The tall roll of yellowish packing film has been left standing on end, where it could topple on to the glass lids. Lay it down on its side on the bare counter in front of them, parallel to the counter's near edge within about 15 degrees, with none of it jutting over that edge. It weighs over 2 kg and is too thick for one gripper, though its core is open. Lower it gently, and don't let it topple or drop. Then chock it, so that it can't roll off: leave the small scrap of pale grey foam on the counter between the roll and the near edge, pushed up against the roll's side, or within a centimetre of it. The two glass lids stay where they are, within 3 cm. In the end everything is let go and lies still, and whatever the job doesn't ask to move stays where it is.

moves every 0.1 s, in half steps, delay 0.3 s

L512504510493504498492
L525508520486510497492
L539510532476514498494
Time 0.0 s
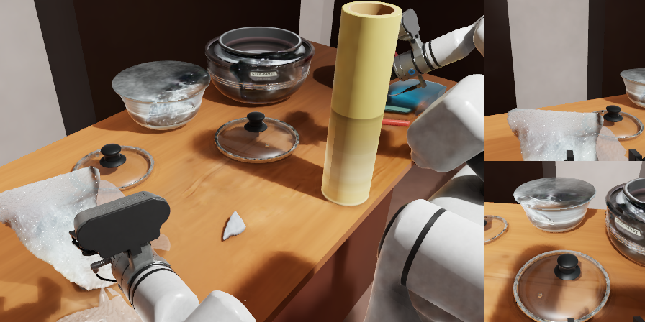C533 R557618500427558537546500589062e643615457 L448615385448526581584501554062e525633306

L543512534473516498500
L548512539470520498500
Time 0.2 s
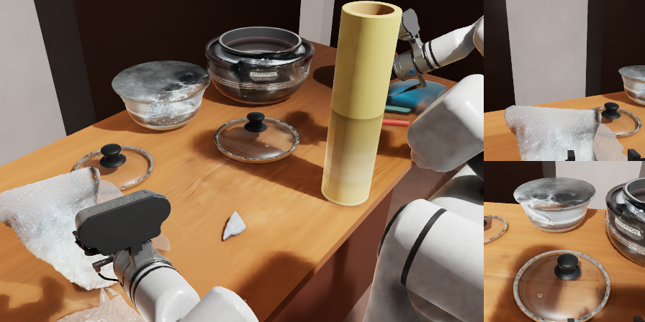C533 R557618500427558537546500589062e643615457 L450616387451530582586502551055e522632305

L548514539469518496500
L550512541469520499500
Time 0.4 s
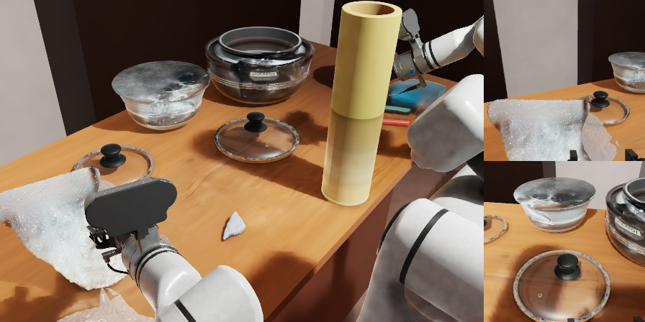C533 R557618500427558537546500589062e643615457 L455618390456539581589504546054e517628305

L548512539469520499500
L546514539468520498500
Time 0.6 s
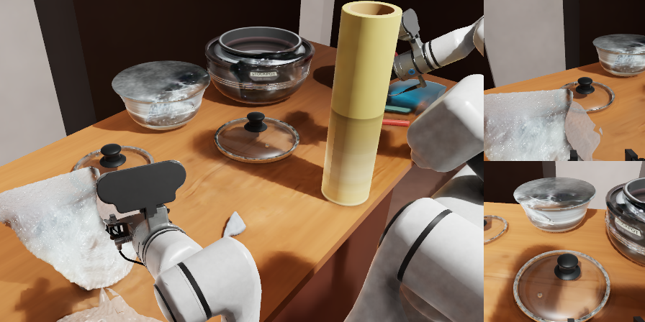C533 R557618500427558537546500589062e643615457 L460620394463549579592506540054e509624306

L546514539469520499500
L547514541470520498500
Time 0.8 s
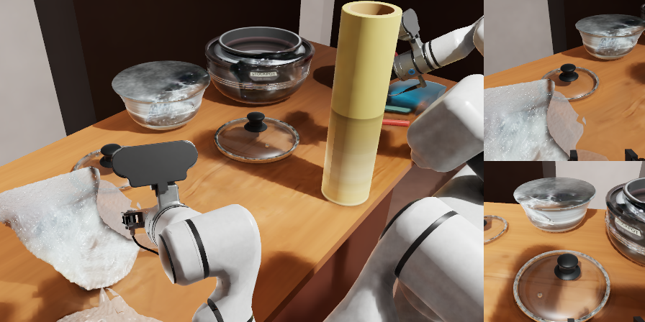C533 R557618500427558537546500589062e643615457 L466622398469558575594508532054e502618309

L547516541470520495500
L546516542470520495500
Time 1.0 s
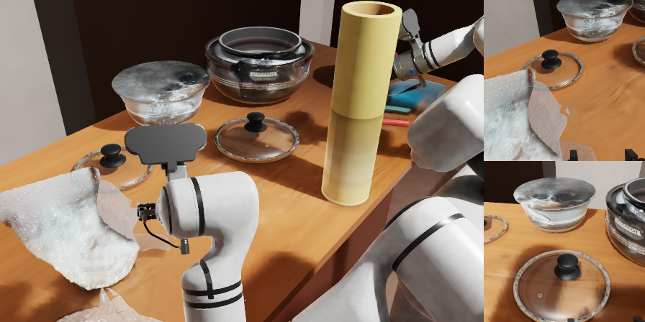C533 R557618500427558537546500589062e643615457 L471625402475567570596511524054e495612314

L547520544472520496500
L548522542472520496500
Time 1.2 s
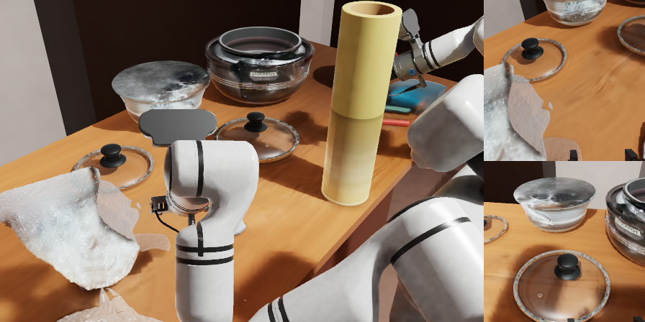C533 R557618500427558537546500589062e643615457 L476627406481575564598511516054e490606321

L548526542470518495500
L547530544470518495500
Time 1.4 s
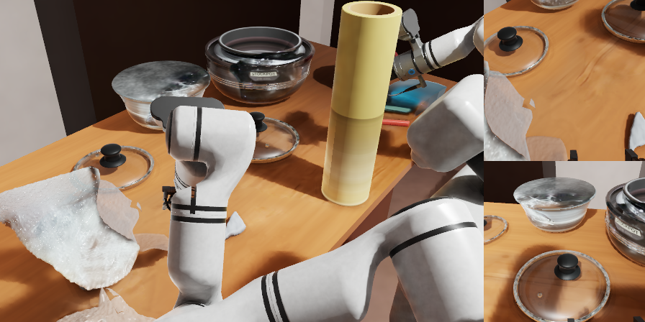C533 R557618500427558537546500589062e643615457 L481630410487582556599510508054e487601329

L547532544472520494500e505452578
L529518528483512497500e502466542
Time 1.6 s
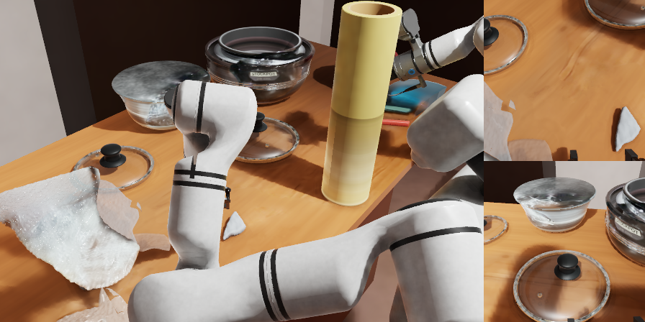C533 R557618500427558537546500589062e643615457 L486633414492588548600509501054e486597337

L519516523489508497500
L518528522485508495500
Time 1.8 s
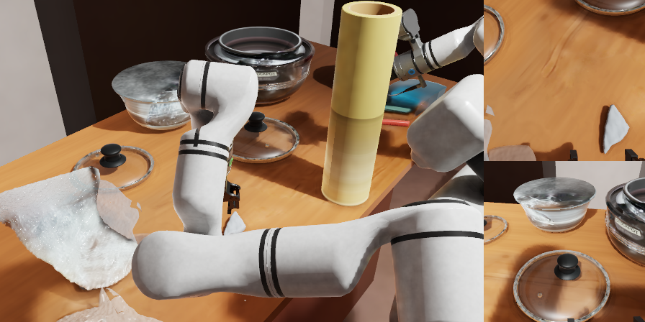C533 R557618500427558537546500589062e643615457 L491637417497592538600506493054e487593344

L522530523485510495500
L518520519489508497500
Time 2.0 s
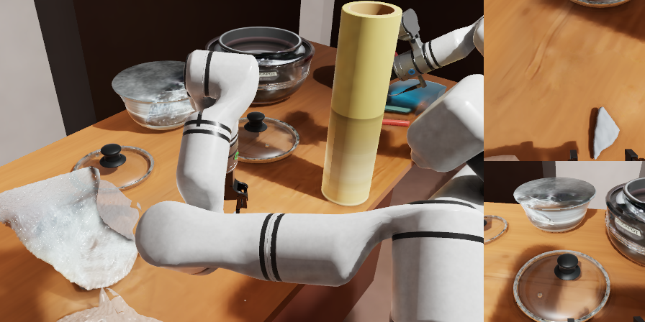C533 R557618500427558537546500589062e643615457 L492639419498594534599505490054e487591349

L512518513492504500500
L507518510494504500500
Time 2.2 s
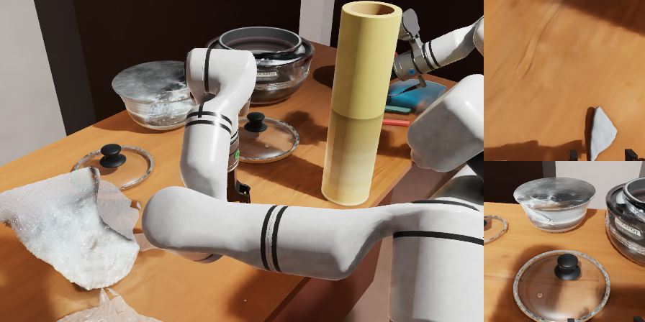C533 R557618500427558537546500589062e643615457 L494642421501596529599503486054e489589353

L505516509496504498500
L503514506496502498500
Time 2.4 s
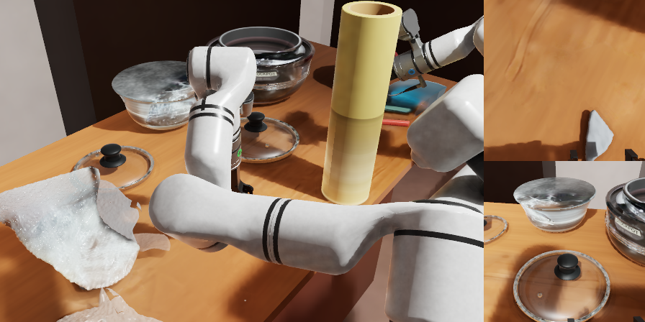C533 R557618500427558537546500589062e643615457 L495644422502597525599502484054e490589356

L504514507
L504514507496502498500
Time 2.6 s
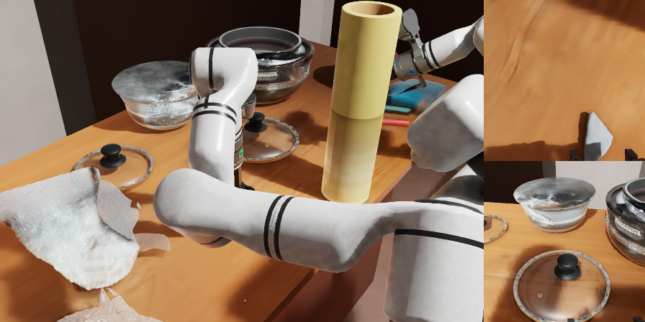C533 R557618500427558537546500589062e643615457 L496646423503597524598501483054e491589357

L506514506494502500500
L504508504
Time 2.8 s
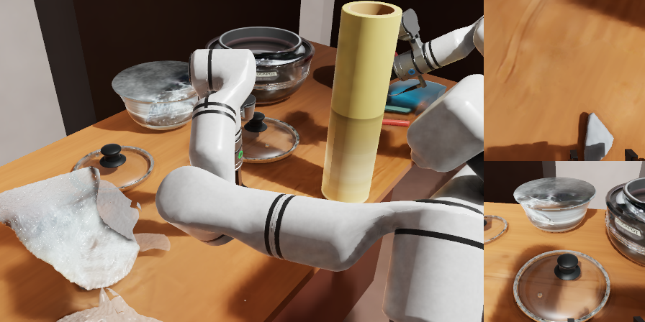C533 R557618500427558537546500589062e643615457 L496647424503597523598501482054e491589358

L503502503
hold
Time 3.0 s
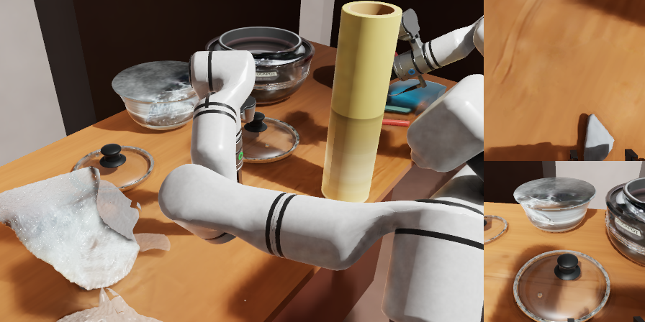C533 R557618500427558537546500589062e643615457 L496649424504598521598500481054e492589359

hold
hold
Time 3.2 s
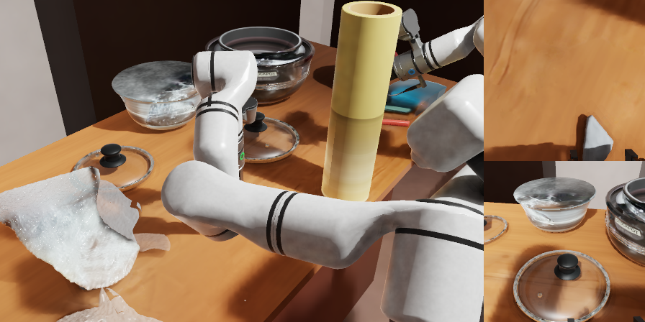C533 R557618500427558537546500589062e643615457 L497649424504598520598500481054e492589360

L500506503500502500500
L501512504
L503510503500502500500
L503510503500504500500
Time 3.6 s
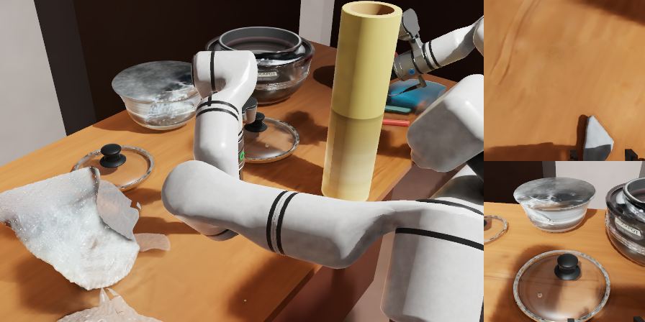C533 R557618500427558537546500589062e643615457 L497649425504598520598500481054e493589360

L503512503
L501510501
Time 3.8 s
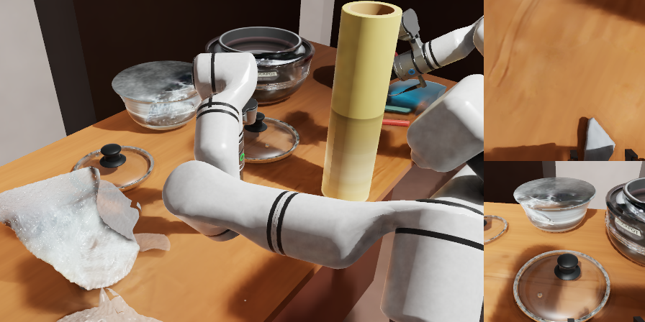C533 R557618500427558537546500589062e643615457 L497650425504598520598500480054e493589360

L501512501
L500514503500502500500
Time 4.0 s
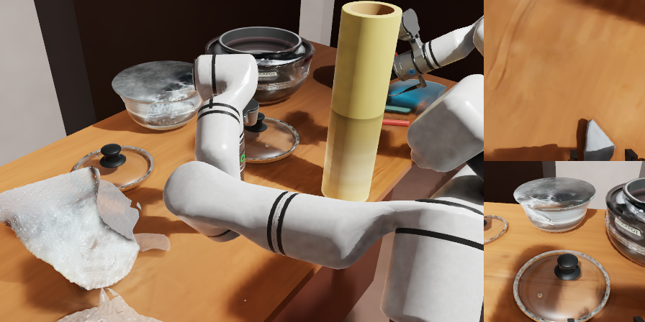C533 R557618500427558537546500589062e643615457 L497651426504598521598501479054e493590360

L501512501
L500510500
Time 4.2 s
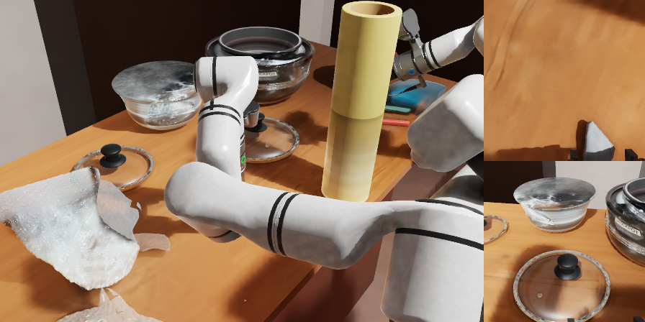C533 R557618500427558537546500589062e643615457 L497652426504598521598501479054e493590361

L501514501
L500512500
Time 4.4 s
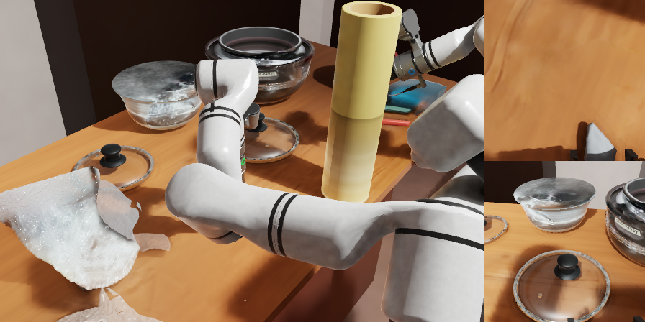C533 R557618500427558537546500589062e643615457 L497653426504598521598501478054e493591361

L501510499
L499508499
